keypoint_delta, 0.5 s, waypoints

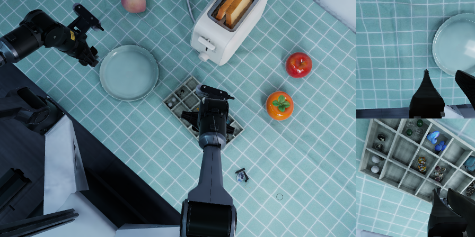R 72 976 159, 0 100 -2, 95 0 -32, 21. L -258 908 364, 16 97 17, 72 0 -69, 49. Camera 1030, -1 98 19, 100 1 0

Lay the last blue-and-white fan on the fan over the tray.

R598501363470499533524499467 L500500500503500497497500503
